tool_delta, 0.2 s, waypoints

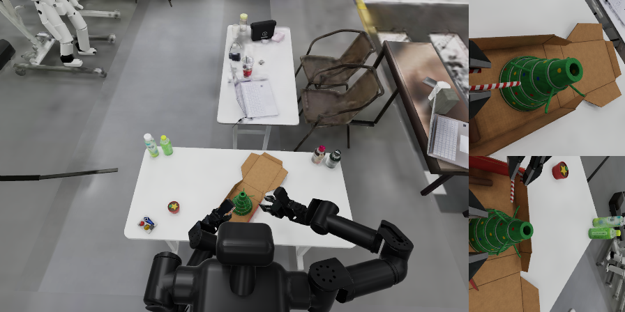R 159 1176 505, -64 59 50, 62 0 79, 38. L -20 1261 482, 39 74 54, 69 16 -71, 26. Camera 1376, 1 84 55, 100 -1 0

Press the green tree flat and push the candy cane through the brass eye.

R528498517500497499507 L498499510499503487490
